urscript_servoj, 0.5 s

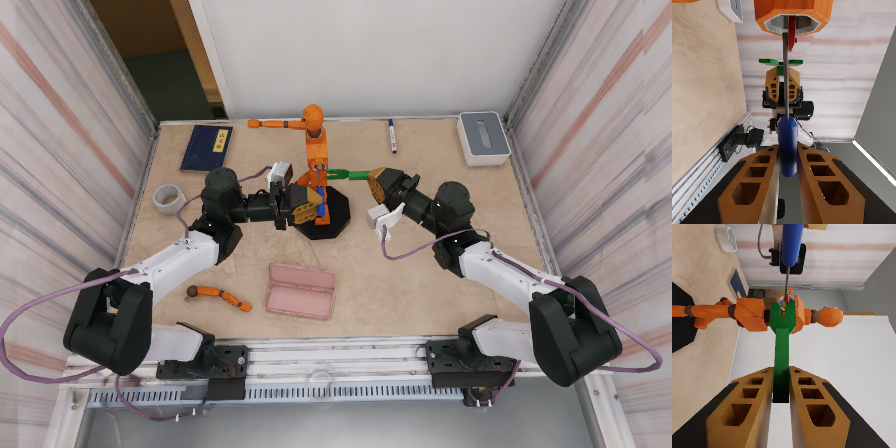R joints 24 69 30 40 -25 -90, 318 -85 274, 65 76 1, -1 0 100, 14. L joints -23 76 39 36 62 -92, 252 34 282, 6 -100 0, 5 0 100, 15. Camera -171 4 939, 50 -1 -87, -2 -100 0
servoj([0.4227, 1.2060, 0.5323, 0.6901, -0.4342, -1.5731]) # right
rq_move(218) # right
servoj([-0.4100, 1.3283, 0.6873, 0.6276, 1.0896, -1.5982]) # left
rq_move(214) # left

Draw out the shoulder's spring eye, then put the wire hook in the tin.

servoj([0.4254, 1.2175, 0.5566, 0.6866, -0.4350, -1.5766]) # right
rq_move(255) # right
servoj([-0.4241, 1.2875, 0.6349, 0.6589, 1.1256, -1.6044]) # left
rq_move(255) # left
